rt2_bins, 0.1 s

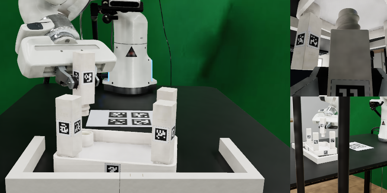R 484 -136 139, 71 43 -55, -53 85 -2, 31. Camera 1151 -107 276, -96 14 -24, 13 99 3

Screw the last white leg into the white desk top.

0 128 128 125 128 127 128 188
